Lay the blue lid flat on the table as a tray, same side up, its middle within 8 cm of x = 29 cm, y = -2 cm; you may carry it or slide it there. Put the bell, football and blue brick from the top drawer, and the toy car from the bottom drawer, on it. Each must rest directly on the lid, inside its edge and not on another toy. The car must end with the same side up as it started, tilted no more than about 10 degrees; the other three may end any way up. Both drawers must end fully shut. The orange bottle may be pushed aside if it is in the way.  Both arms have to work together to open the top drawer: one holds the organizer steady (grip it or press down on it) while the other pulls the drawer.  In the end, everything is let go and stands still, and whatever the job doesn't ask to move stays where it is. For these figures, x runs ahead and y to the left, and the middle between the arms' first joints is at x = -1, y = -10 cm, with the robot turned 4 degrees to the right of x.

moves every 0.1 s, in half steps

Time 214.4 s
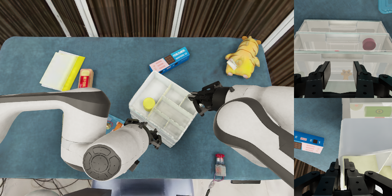C569 R537652309449577538441500419005e586551184 L502666284527589537419501558033e367596247

R504502502 L496506496
R504502502 L482502482
R504502502 L475500468
R504502502 L470498465
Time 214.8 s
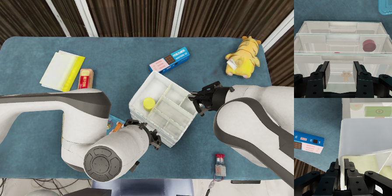C569 R537652309449577538441500420005e586551184 L501667283527589537418500558033e367595247

R504502502 L461480450511500493500
R504502502 L453462439522500484500
R504502502 L460462446520500484500
R504502502 L465472455515498486500e450508391
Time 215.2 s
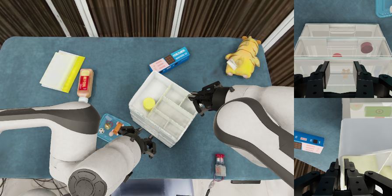C569 R537652309449577538441500420005e586551184 L498664278530585543419499558033e362594237

R504502502 L477482472507498491500e468512429
R504502502 L488486485506500495500e480516462
R504502502 L495490488
R504502502 L499490488
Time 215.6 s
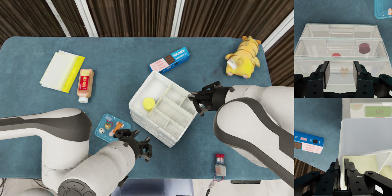C569 R537652309449577538441500420005e586551184 L495663276532583545418500558033e360593229

R504502502 L497492488e489520493
R504502502 L495496490e489520493
R504502502 L491500495e489522495
R504502502 L494502497e490524499
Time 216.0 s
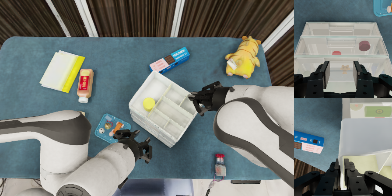C569 R537652309449577538441500420005e586551184 L495662276532582547418499558033e360592228

R504502502 L497504492e490524503
R504502502 L499504490
R504502502 L501504490e493524507
R504502502 L501504488e493524509
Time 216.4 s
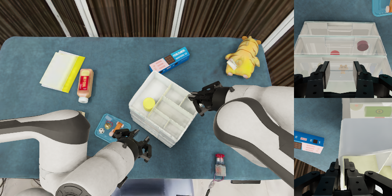C569 R537652309449577538441500420005e586551184 L495662276532582547418499557033e359593227

R504502502 L503504488
R504502502 L501506488e493522509
R504502502 L501506488e495520509
R504502502 L501506490e495518509
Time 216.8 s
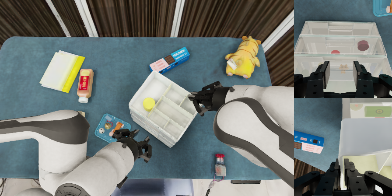C569 R537652309449577538441500420005e586551184 L495661276532582547418500557033e359593227

R504502502 L501506490
R504502502 L503506490
R504502502 L503506492e499510508
R504502502 L503506494e499508508
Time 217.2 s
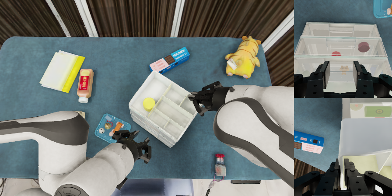C569 R537652309449577538441500420005e586551184 L495662275532582546418500557033e358594227

R504502502 L502504496
R504502502
R504502502 Le499508508
R504502502 Le499508508
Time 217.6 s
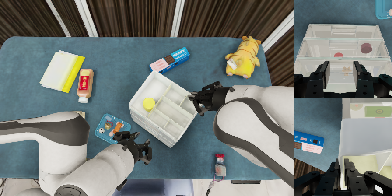C569 R537652309449577538441500420005e586551184 L495662274534583545419501558033e359594227

R504502502 L499500506e499508508
R504502502 L497502506e499508508
R504502502 L495502509
R504502502 L497500508
R504502502 L497500508e499508508
